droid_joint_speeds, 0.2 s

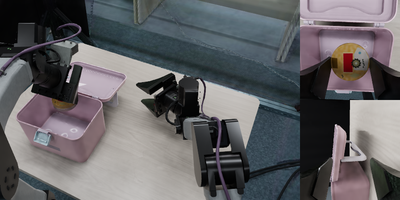R joints 31 144 97 36 -32 78, 483 202 83, 43 89 -17, 2 -20 -98, 68. L joints 28 76 67 -46 13 19, 292 356 175, 60 6 -80, 10 -100 0, 69. Camera -120 -113 771, 62 30 -73, 44 -90 0

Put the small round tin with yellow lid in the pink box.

[0.03, 0.07, 0.01, 0.14, 0.03, 0.10, 0.23, 0.12, 0.04, 0.03, -0.03, 0.07, 0.07, 0.33]
